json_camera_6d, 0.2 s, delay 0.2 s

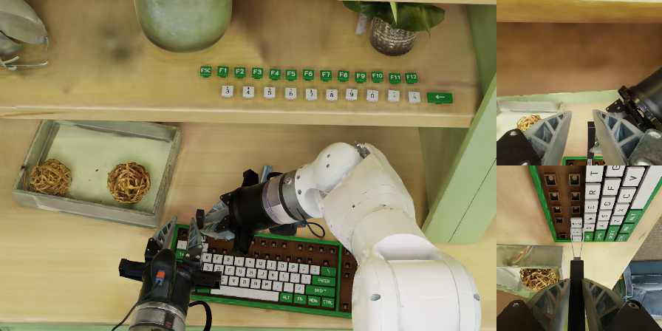R -74 95 1211, -74 27 62, -13 84 -53, 15. L -100 93 1114, 13 -74 66, 99 13 -5, 23. Camera 1196, 2 -53 -85
{"right": {"position": [-0.074, 0.095, 1.211], "rotation": [0.664, 0.471, 0.581, -0.133, 0.839, -0.527], "gripper": 0.015}, "left": {"position": [-0.100, 0.093, 1.114], "rotation": [0.043, -0.662, -0.748, 0.991, 0.125, -0.054], "gripper": 0.023}}

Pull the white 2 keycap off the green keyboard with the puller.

{"right": {"position": [-0.074, 0.095, 1.211], "rotation": [0.665, 0.470, 0.581, -0.132, 0.839, -0.527], "gripper": 0.000}, "left": {"position": [-0.098, 0.130, 1.169], "rotation": [0.064, -0.744, -0.665, 0.987, 0.144, -0.066], "gripper": 0.022}}
